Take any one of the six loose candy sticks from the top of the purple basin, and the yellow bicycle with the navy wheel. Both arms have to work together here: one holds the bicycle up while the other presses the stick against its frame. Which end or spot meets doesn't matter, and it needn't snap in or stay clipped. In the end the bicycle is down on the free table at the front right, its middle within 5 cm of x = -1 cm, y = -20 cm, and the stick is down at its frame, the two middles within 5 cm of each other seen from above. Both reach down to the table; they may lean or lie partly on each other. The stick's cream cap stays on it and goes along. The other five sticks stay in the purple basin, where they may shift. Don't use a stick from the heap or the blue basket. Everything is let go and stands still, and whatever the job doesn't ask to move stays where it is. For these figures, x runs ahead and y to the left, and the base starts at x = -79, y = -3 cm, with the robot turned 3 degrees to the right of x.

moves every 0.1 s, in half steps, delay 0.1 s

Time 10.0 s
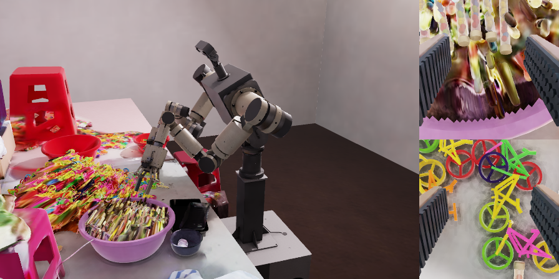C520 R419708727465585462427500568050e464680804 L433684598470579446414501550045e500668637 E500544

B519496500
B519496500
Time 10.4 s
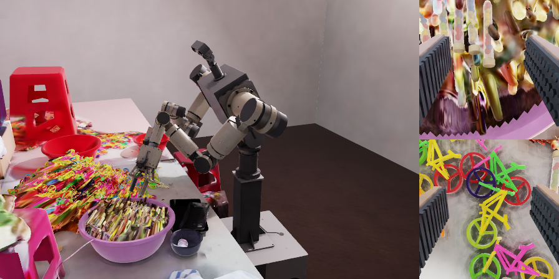C520 R414708726465585462427500568050e459680803 L428684597470579446414501550045e495668636 E500544

B510498500
B506498500
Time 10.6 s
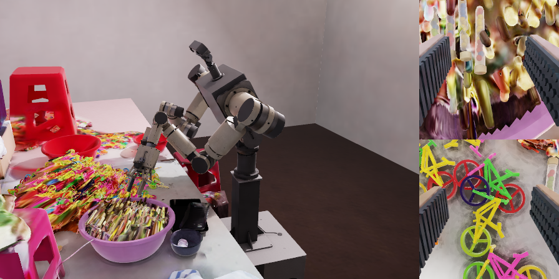C520 R412708726465585462427500568050e457680803 L426684597470579446414501550045e493668635 E500544

hold
hold
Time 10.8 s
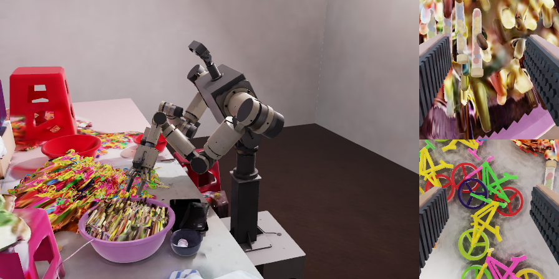C520 R411708726465585462427500568050e457680803 L425684597470579446414501550045e493668635 E500544

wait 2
L502506501505500497500e497498495
L510524503515498492500e493492483
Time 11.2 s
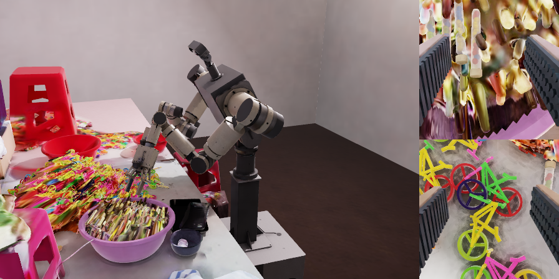C520 R411708726465585462427500568050e456680803 L426685597470580448414501551045e492668635 E500544

L517536507526498485500e489486474
L521536513531498482500e486480471
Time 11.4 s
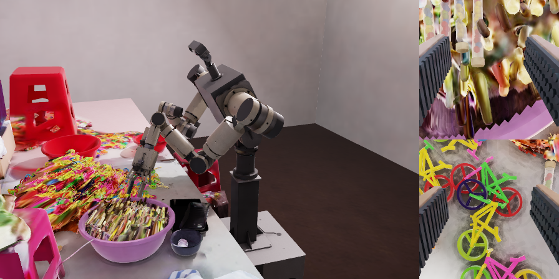C520 R411708726465585462427500568050e456680803 L427689598476587456413501550045e491667632 E500544

L519526512527498485500e488482471
L512512508517498491500e491488481
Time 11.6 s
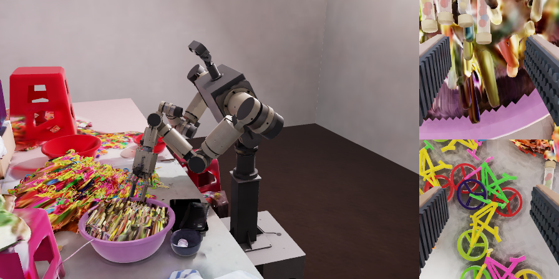C520 R411708726465585462427500568050e456680803 L430693600482592466413501550045e490665629 E500544

L504502501505498497500e498496493
hold
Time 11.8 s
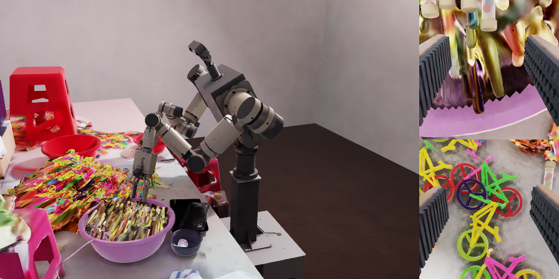C520 R411708726465585462427500568050e456680803 L430693600483593468413501549045e489664628 E500544

hold
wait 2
L500500500500500500478
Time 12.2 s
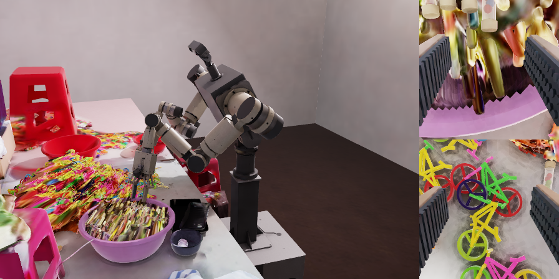C520 R411708726465585462427500568050e456680803 L430693600483593468413501549045e489664628 E500544

L499502502500500500478
L499504502500500500481
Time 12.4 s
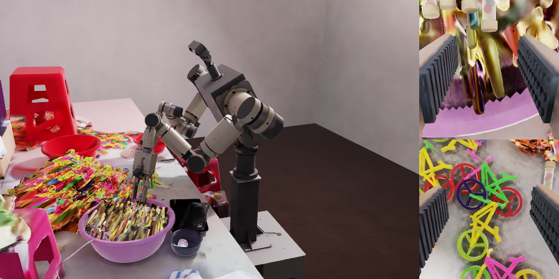C520 R411708726465585462427500568050e456680803 L430693600483593468413501549024e489664628 E500544

L500504500500500500493
L500504500
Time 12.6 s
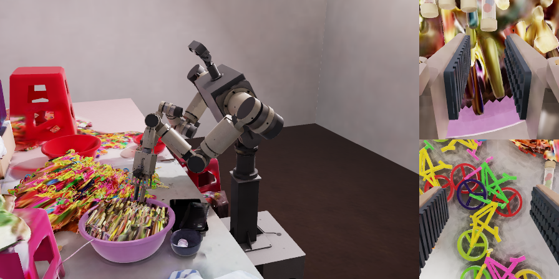C520 R411708726465585462427500568050e456680803 L430694600483593468413501549018e489664628 E500544

L500506500e503504484
L500506500e503504482
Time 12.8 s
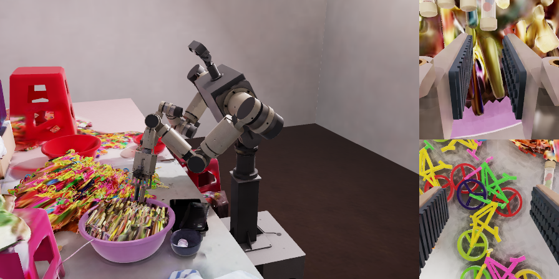C520 R411708726465585462427500568050e456680803 L430694600483593468413501549018e490664627 E500544

L501504498
L500500500
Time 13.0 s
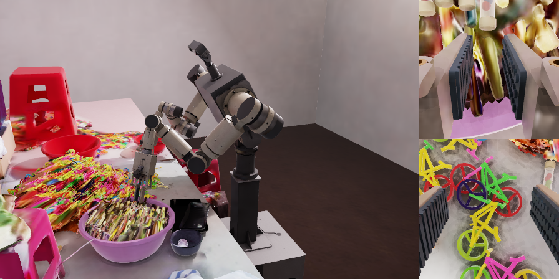C520 R411708726465585462427500568050e456680803 L430694600483593468413501549018e490665626 E500544

L500500500
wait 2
R502504499502500501500
R502506499502500499500 L500498500
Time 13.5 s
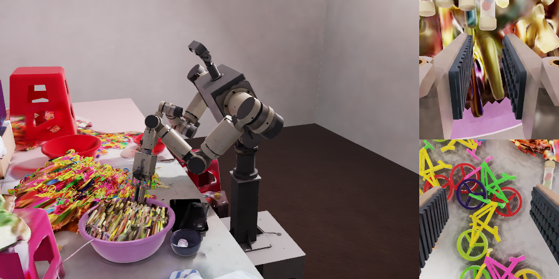C520 R411708726465586462427500568050e456680803 L430694600483593468413501549018e490665626 E500544

R504512499506500495500 L498496499
R504516501506500494500 L499496498
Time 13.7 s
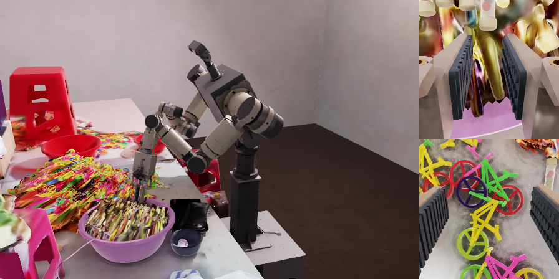C520 R412710726466587464427500568050e456679802 L430694600483593468413501549018e489664626 E500544

R504518499506498494500 L496496493
R504520499508498494500 L491498487
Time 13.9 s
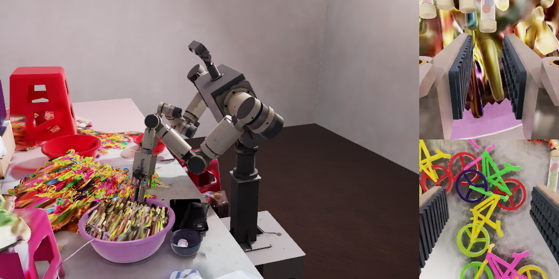C520 R412712726469589466426500567050e456678801 L430694599483593468413501549018e489664625 E500544

R504518499508500494495 L491498483
R504518499506500495495 L489498480e497492474
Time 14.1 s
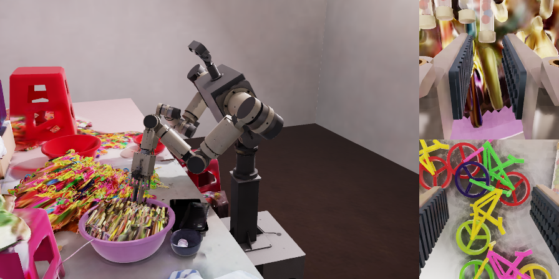C520 R413714726471591469426499567049e455678800 L429694597483593468413501549018e489663623 E500544

R502520499503500497500 L489500480e497492474
R502520499503500497500e493496504 L489498480
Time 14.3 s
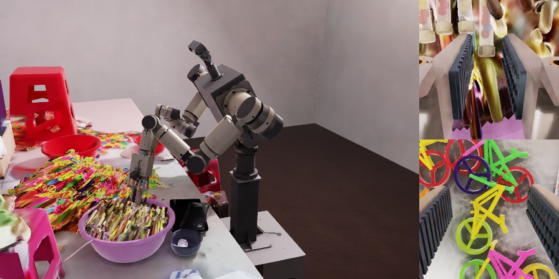C520 R413716726472591470426500568046e455677800 L427694595483593468413501549018e488662621 E500544

R502518501e494498506 L490498484
R499518502 L493500488
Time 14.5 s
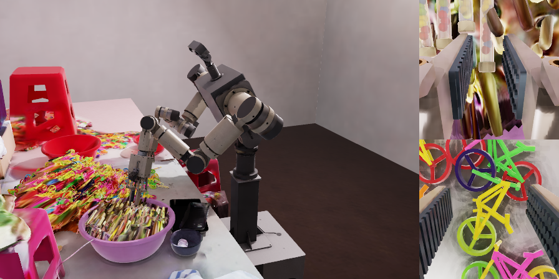C520 R413718726473592471426500567046e455677800 L426694593483593468413501549018e488662620 E500544

R500518500 L496502493
R500518500
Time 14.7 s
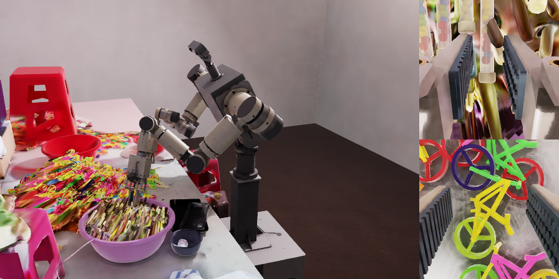C520 R413720726473592471426500567046e455678801 L426694592483593468413501549018e488661619 E500544

R500512500 L500500500
R500508500 L500502500
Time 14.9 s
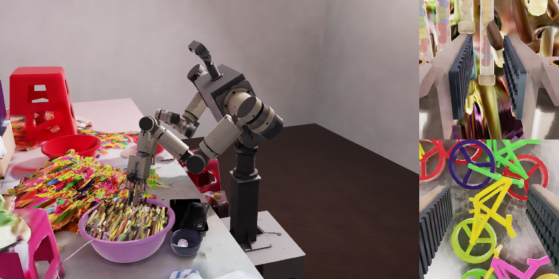C520 R413722726473592471426500567046e456678801 L426694592483593468413501549018e488661619 E500544

R500504500500500500460 L500502500500500500482
R499500502502500501460 L500500500500500500482
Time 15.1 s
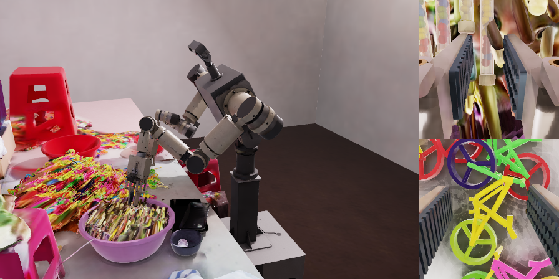C520 R413722725473592471426500567033e456678801 L426694592483593468413501549009e488661619 E500544

R500500500502498501468 L500500500500500500491
R501500498500498500473 L500500500500500500493
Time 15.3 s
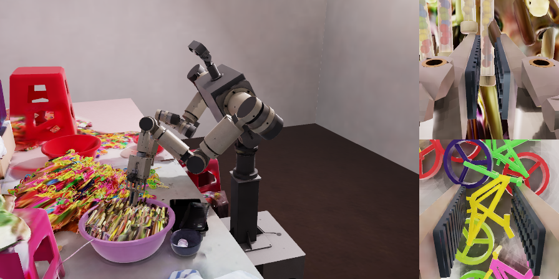C520 R413722726473592471426499567028e456678801 L426694592483593468413501549008e488661619 E500544

R500500500500500500473 L500500500500500500493
R500500500500500500473 L500500500500500500493
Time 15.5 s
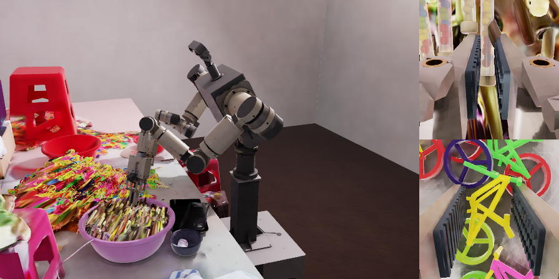C520 R413722726473592471426499567028e455678801 L426694592483593468413501549008e488661619 E500544

R500488500 L500486500
R502476501 L502470501
R512462502 L509450513496508505493
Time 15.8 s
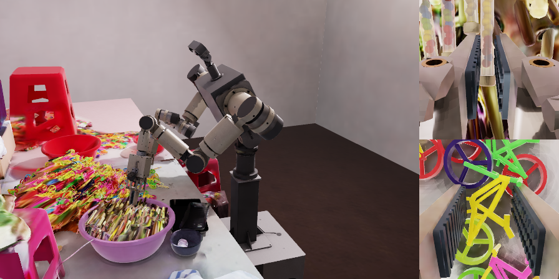C520 R414719726473592472426499567028e455677800 L427689593482593468413501550008e487660619 E500544

R520450504500502500490 L515436526491516508493
R534448506500504500490 L520436536487520509493
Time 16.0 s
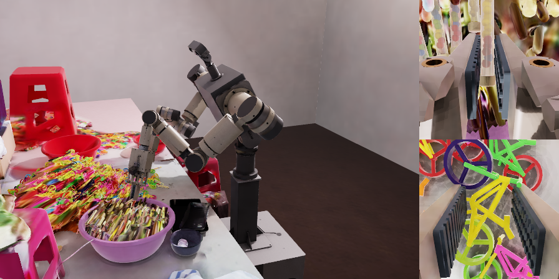C520 R416714727473592472426499567028e455677799 L428684595479592466416500554008e487660620 E500544

R548448508501504498490 L525436541486524510493
R540460506 L521450534489520509493
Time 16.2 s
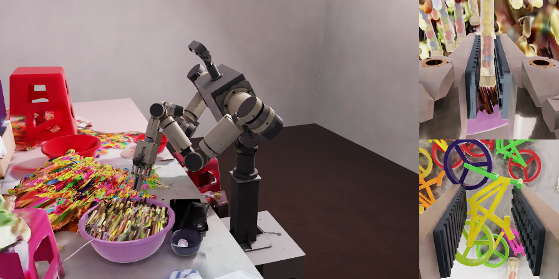C520 R421709728473593473427499569028e456676797 L431677599472589463421500561008e487660622 E500544

R526472504500502500490 L513464525492514506493
R512486502 L507482512497506503493
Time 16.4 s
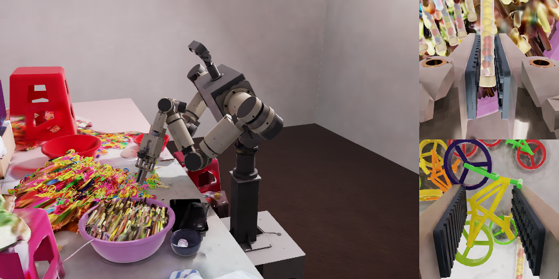C520 R424706729473593474428499570028e457675795 L433673602468587462425501566008e487660622 E500544

R502496499 L499496502
hold
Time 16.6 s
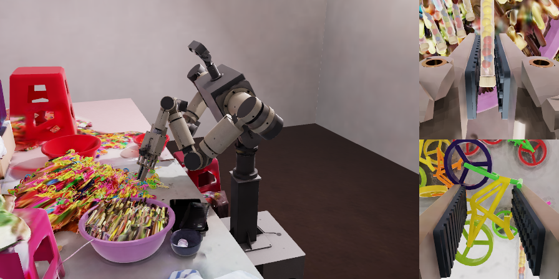C520 R424705728473593473428499569028e457675794 L433672603467587462425500566008e486660623 E500544

hold
R534512500501502496490e513506498
R608534504507502490490e545518491
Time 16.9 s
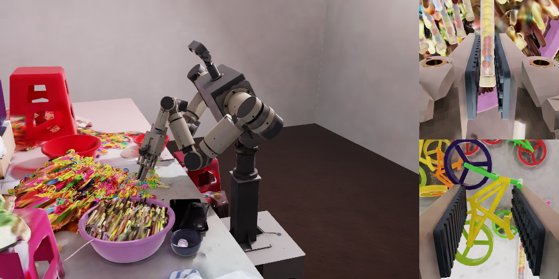C520 R427706729474593474429500570028e459676794 L433672603467587462425500566008e486660623 E500544

R656542510512502487490e567522487
R624526511509500490490e554516489
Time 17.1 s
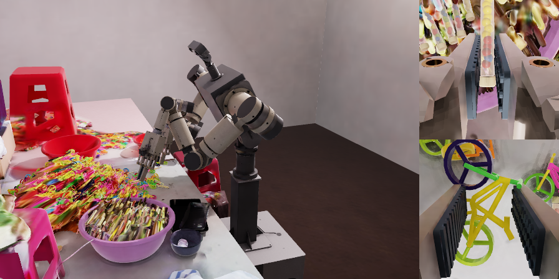C520 R445711730478595479430500571028e465678793 L433672602467587462425500566008e486660623 E500544

R551508503e523506494
R509502499
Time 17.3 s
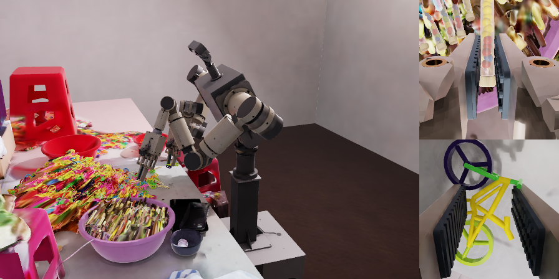C520 R451712730480596480429500571028e468679792 L433672603467587462425500566008e486660623 E500544

hold
hold
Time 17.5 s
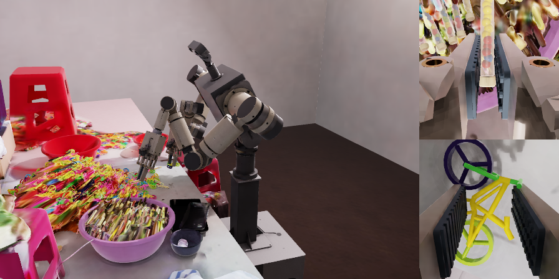C520 R451712730480596480429500570028e468679792 L433672603467587462425500566008e486660623 E500544

hold
L496504507499506498493e501502502
L484516531497522495493e503506509
L474532563495542490493e507514517
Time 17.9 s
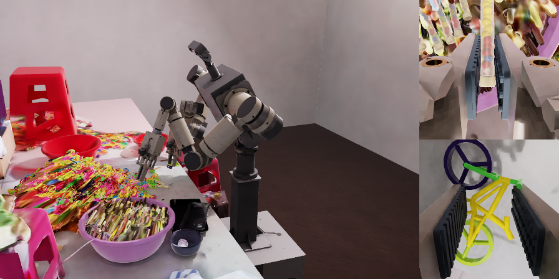C520 R451712730480596480429500570028e468679792 L431674606466587464430502572008e487661624 E500544

L467546594494560486493e509518524
L468558624495574484493e511522531
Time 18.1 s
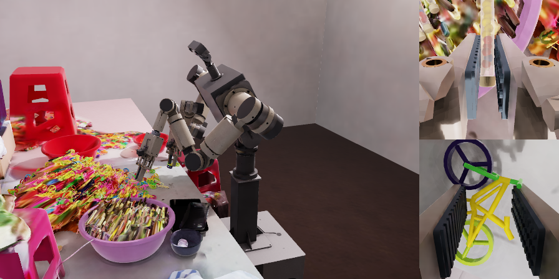C520 R451712730480596480429500570028e468679792 L427679616463588470449508586008e488663626 E500544

L476568652496586484493e516526536
L490572675498594485493e517526539
